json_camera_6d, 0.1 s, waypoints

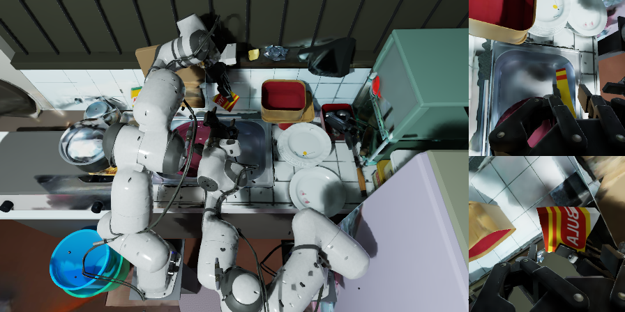R -41 -167 1147, 13 -76 63, -79 -47 -40, 87. L -14 -243 1178, 43 66 62, -3 69 -72, 32. Camera 1369, -1 -48 -88
{"right": {"position": [-0.041, -0.167, 1.147], "rotation": [-0.603, 0.447, 0.660, -0.787, -0.467, -0.402], "gripper": 0.087}, "left": {"position": [-0.014, -0.243, 1.178], "rotation": [0.900, -0.296, -0.319, -0.027, 0.693, -0.720], "gripper": 0.032}}

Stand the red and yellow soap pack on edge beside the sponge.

{"right": {"position": [-0.043, -0.169, 1.144], "rotation": [-0.621, 0.417, 0.664, -0.775, -0.455, -0.439], "gripper": 0.087}, "left": {"position": [-0.014, -0.254, 1.174], "rotation": [0.887, -0.324, -0.329, -0.010, 0.699, -0.715], "gripper": 0.000}}
